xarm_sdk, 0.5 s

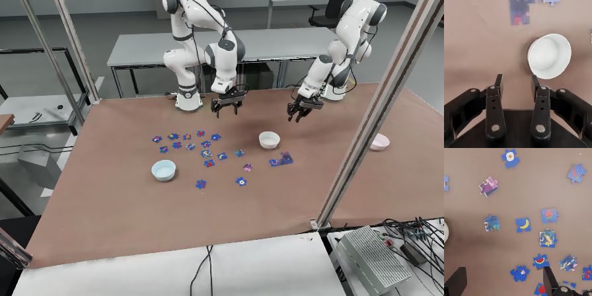R 493 -338 266, -2 1 -100, 20 -98 -1, 88. L 438 42 168, -1 -25 -97, 1 -97 25, 41. Camera 1492 -486 987, -73 9 -68, 12 99 0
right.set_servo_cartesian([493.2, -338.5, 266.4, -179.3, 0.8, 11.5])
right.set_gripper_position(850)
left.set_servo_cartesian([438.1, 41.7, 168.3, 165.7, 0.7, 0.4])
left.set_gripper_position(399)

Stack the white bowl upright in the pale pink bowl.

right.set_servo_cartesian([493.6, -327.4, 256.3, -180.1, 0.0, 11.7])
left.set_servo_cartesian([438.8, -6.3, 119.1, 165.6, 0.2, 0.8])
